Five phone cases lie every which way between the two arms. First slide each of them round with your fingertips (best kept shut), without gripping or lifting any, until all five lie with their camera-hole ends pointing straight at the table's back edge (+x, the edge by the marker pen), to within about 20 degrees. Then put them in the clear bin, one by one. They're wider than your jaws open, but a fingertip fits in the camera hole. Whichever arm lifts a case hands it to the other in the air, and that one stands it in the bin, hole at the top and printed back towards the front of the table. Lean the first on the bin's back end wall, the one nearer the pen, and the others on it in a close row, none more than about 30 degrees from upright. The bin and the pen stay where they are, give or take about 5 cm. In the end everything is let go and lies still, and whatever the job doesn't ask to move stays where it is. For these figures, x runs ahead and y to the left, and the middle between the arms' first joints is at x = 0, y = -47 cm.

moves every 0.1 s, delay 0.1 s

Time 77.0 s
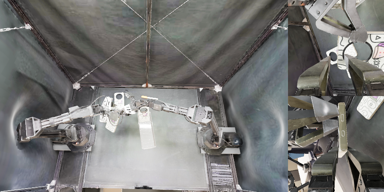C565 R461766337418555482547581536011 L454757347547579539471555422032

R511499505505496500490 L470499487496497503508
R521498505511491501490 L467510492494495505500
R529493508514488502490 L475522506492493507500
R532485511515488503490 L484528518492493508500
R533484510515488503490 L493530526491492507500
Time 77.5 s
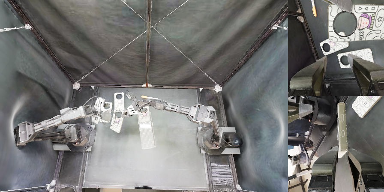C565 R468769338421558480542575552011 L445757346542583537474550417040

R533487508515488502490 L499530528491493507500
R533488506515487502490 L501529529491493506500
R533488507515487503490 L504525529492493505500
R533489508515487503490 L505521530493493505500
R533491509515488502490 L505521529492493505500
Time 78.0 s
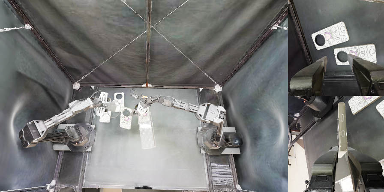C565 R483766341425562477524558578011 L444769360529591530481536409040

R534491508515488502490 L505521529492493505500
R533491506515487502490 L504521530493493505500
R533492507515487502490 L504521530493493504500
R534494508515488501490 L504520530493494504500
R533494508515488501490 L504521530493494504500
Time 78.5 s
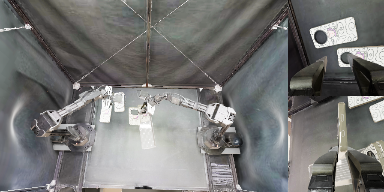C565 R496764344428566477504538593011 L447779373519596522489524404040

R533494507515488501490 L504520529493494505500
R532495507514488501490 L504519529493493505500
R531496506514488501490 L504519529492493505500
R520497505508493501490 L503519529492493504500
R510498503503498500490 L503519529493493504500
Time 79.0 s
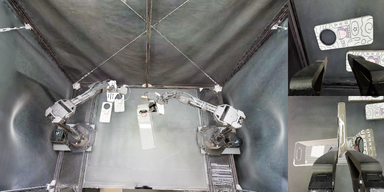C565 R509762346431569478486516598011 L449789387509599512496513401040

R504500501 L502511518496495503500
R502499500 L501509516496495503500
L503508515496495502500
L501508516496495502500
L500505511497497502500
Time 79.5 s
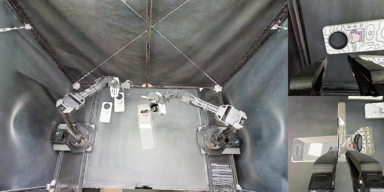C565 R509762346432570478485516598011 L450795395504600506503506400040

L500503509498497501500
L501502508498497501500
L500501508498497501500
L500500507
L501499507499498501500
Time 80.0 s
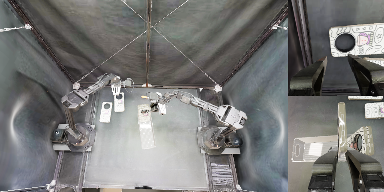C565 R510762346432570478485516598011 L451798399501600502506502400040

L500499506
L500499506499498501500
L499498504
L499497502
L499495500
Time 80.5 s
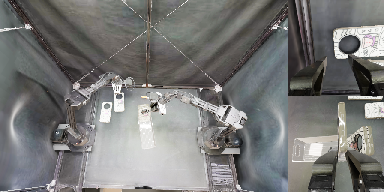C565 R510762346432570478486516598011 L451800401500600500508500400040

L499495500
L499494500
L499495500
L499495500
L499496500
L500496500
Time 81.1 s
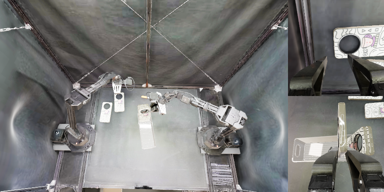C565 R510762346432570478486516598011 L451800401499600500508500400040

L500495500
L500496500
L500496500
hold
hold
hold
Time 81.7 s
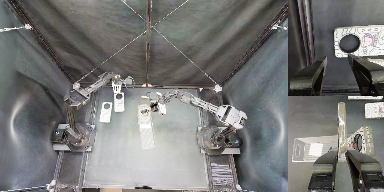C565 R510762346432570478486516598010 L451798401500600501508501400040

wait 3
R500514499 L499515498
R500527498499500499490 L497530496
R500527499 L497533495
R499532499 L497537495
R499535498 L497537495497500501500
R499529498 L497530495497500501500
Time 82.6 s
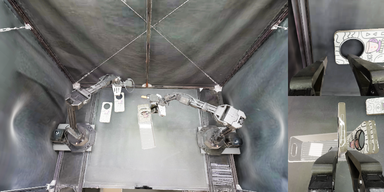C565 R510770346431569478486517598010 L451806401501600503508503400040

R499525499 L497525496
R499524498 L497521496
R500524498 L497520496
R500518498 L497516496
R499515500 L498514495
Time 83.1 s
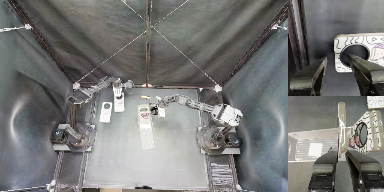C565 R510779346431569479487517598010 L451812401502600503509502400040

R499514501 L498514495
R499515502 L498515494498500502500
R499513502 L499511496
R500511503 L500508498497501502500
R500510504 L501505499497501501500
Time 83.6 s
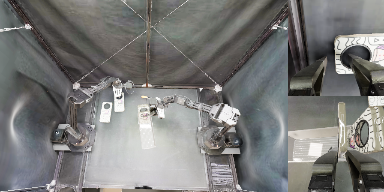C565 R510782346431569478486517598010 L450813401501600502509502400040

R500508503 L502504501
R500506502 L502504501
R500505502 L501506500
R500505502 L501507499
R499505501 L501507500
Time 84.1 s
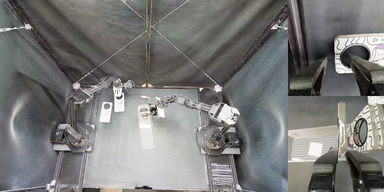C565 R510783347431569478487517598010 L451812401501600501509501400040

R499505501 L500507499
R499502501 L500505500
L500503500
hold
hold
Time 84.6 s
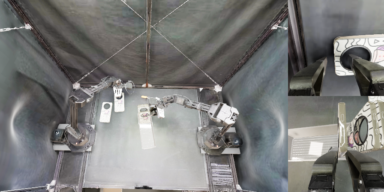C565 R510784347432570478486518597010 L451814401500600500509500400040

hold
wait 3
R500500500500499500514 L500500500500500500460
R500501500500499500505 L500500500500500500460
L500500500500500500474
L500500500500500500489
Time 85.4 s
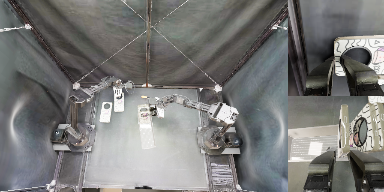C565 R509784347432570478486517597015 L451814401500600500509500400011

L501500500500500500490
L500500500500500500490
hold
R509497501 L500487499
R517494501 L500473499
R522491503 L503461494506502498490
R522490503 L507454489511504495490
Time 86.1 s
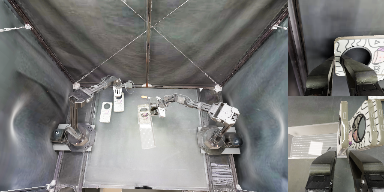C565 R513783348432570477486518597015 L450809401500600501508501400011

R518492501 L508461486511504495490
R513480503496505498526 L510464479513506494490
R511468505491510497526 L511462475516507493490
R497467504490511497515 L512459473518508492490
R484474504492511498500 L512461472517508492490
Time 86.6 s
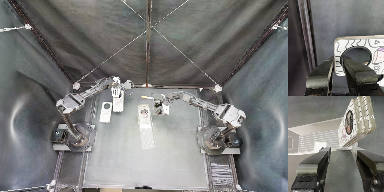C565 R518774350432570478496527596040 L454791395511597522500522402011

R482484502495508499500 L507472478513506494490
R479489501494507498500 L507474479512506495490
R475489503492508497500 L508472477513506494490
R479490503493507498500 L508476480512505495490
R478490503494507498500 L509475478512506494490
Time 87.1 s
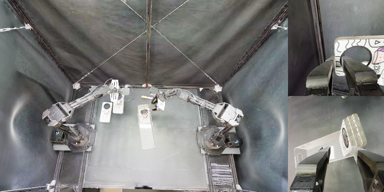C565 R510769353431570480509536593040 L457779388522590538495540409011

R475488504493509498500 L508473477514507494490
R478490503494507498500 L507476480512506495490
R475489502493507498500 L509477478512506495490
R471487504492509497500 L508477475513507495490
R466484504491511497500 L511478470514508494490
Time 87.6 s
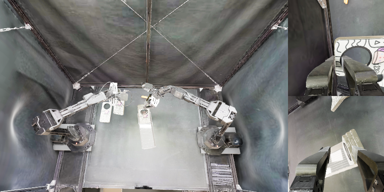C565 R501765356431570481523547585040 L460766380533578553493558419011

R465483503491511497500 L513483468514508494490
R477487501495507499500 L509493477509506497490
R480489501496506499500 L508499480508505498490
R480488501495506499500 L506503482507504498490
R479489501495506499500 L508504479507505498490
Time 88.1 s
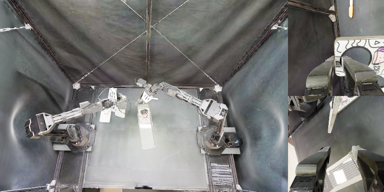C565 R490761359432571482538555574040 L464759371544565562493571430011

R484489498497504500500 L507504484505504499490
R487491499498503500500 L504505490503502501490
R488490499498503500500 L501506495
R489491499498503500500 L500507496
R490492498498503500500 L500507497
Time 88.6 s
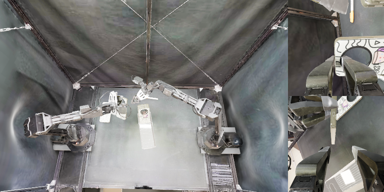C565 R484758361432571482545559567040 L466758367547560565492576435011

R490491498 L500507496
R490491498499502500500 L500507496
R490491497498502500500 L501505497
R493492497 L501504498
R496493497 L501503500
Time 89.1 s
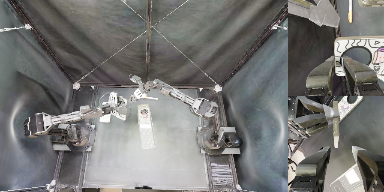C565 R480758361432571482548561563040 L466759366547561564491576435011

R497493497 L500503500
R498493496
R498493496
R498495496
R499494498
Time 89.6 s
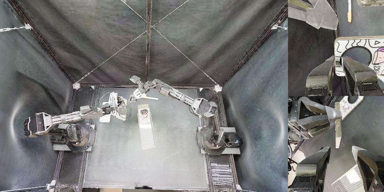C565 R480757360433572482548561563040 L466760366547561564491575435011

R500495500
R501495500
R501495501
R501495500
R501496500
R501497500
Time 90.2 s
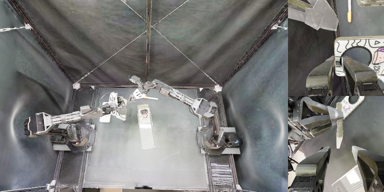C565 R480756360432571482547561564040 L466760366547561564491575435011

hold
hold
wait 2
R494512499500501501500
R488525497
R483528495500501501500
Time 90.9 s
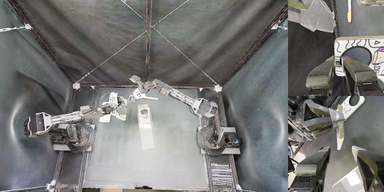C565 R478757361430569485547562563040 L466760366547561564491575435011

R480531492
R481531493
R483527495
R488518497500499499487
R494514499500500499487
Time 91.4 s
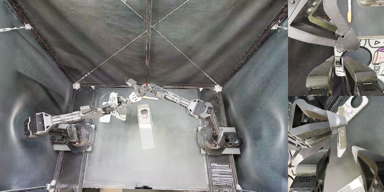C565 R472764358429569484547562563038 L466760366547561564491575435011

R497510500499500499492
R498510500
R498511499
R498510500
R498507499
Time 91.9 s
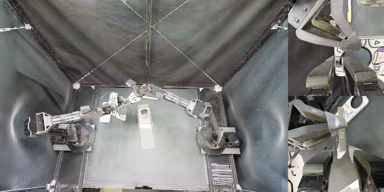C565 R471766359430569484547562563028 L466760366547561564491575435011

R499504500500500500472
R500502500500500500472
R501502500500500500486
R502503502500500499491
R501503502500500499491
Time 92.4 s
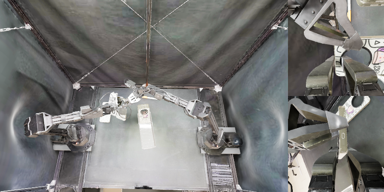C565 R470766358430569484546562563010 L466760366547561564491575435011

R502502502500500499490 L500498500
R501503502
R501502501
R501501502 L500498500500500500518
R501502501 L500497499500501500518
R500501502 L493490492500501500514
R500499500 L487483485
R499496499 L479486492498499501514
R499496500 L472494502495499503514
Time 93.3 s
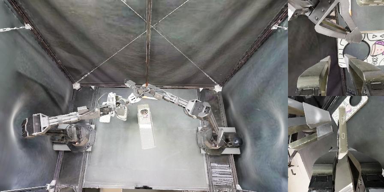C565 R471768358431570483547562563010 L463756363547561563490575435030

R510496496505495502490 L467506514490496505507
R520495491509490503491 L466514519486494507500
R530492489511488504491 L470523518484493507500
R534489488512487505491 L475525516483493507500
R535489488512486505491 L480529514483494507500
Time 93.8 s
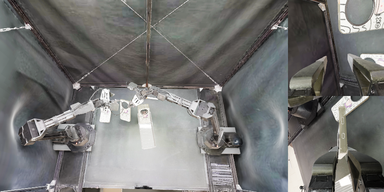C565 R479768355431570482535554576010 L449762368536577553486561422040

R536491488513486505491 L482531512483494507500
R536492488513486505490 L483532512484494507500
R536494487512486504490 L484533512484494508500
R535495487512486504491 L483533512484494508500
R535496486512486504490 L484532512484495508500
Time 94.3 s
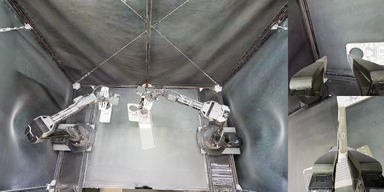C565 R494766350431570480512538592010 L441777373521591535486538409040

R536496487512486504491 L483532512484495507500
R536498487511486503491 L483532511484494507500
R524499491507492502490 L489521508490496505500
R520501492505493501491 L491517508491497504500
R519501491505492501491 L491517507491498504500
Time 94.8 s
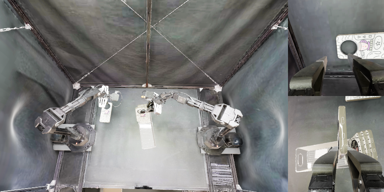C565 R505764346431570479493523597010 L435789376510598517489518402040

R520501491505492501490 L490518508491497504500
R514501494503495501491 L492512506494497503500
R508502496 L494510505495498503500
R504503496 L494509504495499502500
R503503497 L494508505495499502500
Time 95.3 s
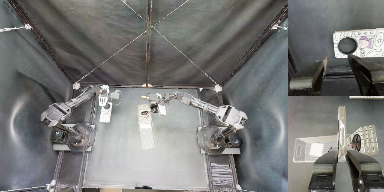C565 R510763344432570478486517598010 L432795377503600507491507401040

R502503497 L494507505496498502500
R502503497 L495506505497498501500
R502502498 L495506505497499501500
R501501499 L495506505496499501500
L496504503497499501500
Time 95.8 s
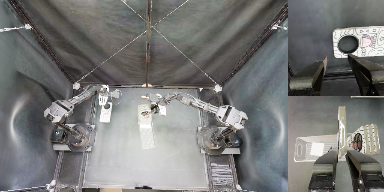C565 R510764344432570477486518597010 L430798379501600502493502400040

L497502502
L499499502
L499499502
L499499502
L499498503
L498500502
hold
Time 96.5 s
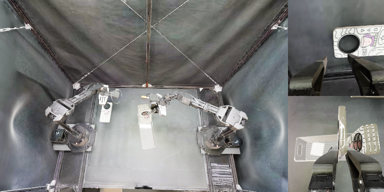C565 R510764344432570477486518597010 L429799379500600501494501400040

hold
hold
hold
R499509498 L499514497
R498518497501500501490 L498529495
R498517498 L496528493
